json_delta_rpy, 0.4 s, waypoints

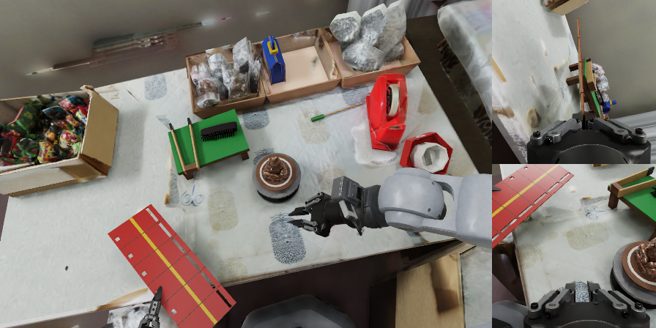R 326 -116 124, 31 60 -74, 88 -47 -1, 18. L 263 231 104, 91 -38 -19, 7 -30 95, 4. Camera 137 -56 851, 45 0 -89, -27 -95 -14

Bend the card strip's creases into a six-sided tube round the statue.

{"right": {"position": {"x": 25.2, "y": -114.6, "z": 34.1}, "rotation": {"roll": 5.0, "pitch": -3.5, "yaw": -0.5}, "grip": 0.19}, "left": {"position": {"x": 32.1, "y": -11.3, "z": 54.5}, "rotation": {"roll": 18.3, "pitch": 4.6, "yaw": -19.1}, "grip": 0.00}}
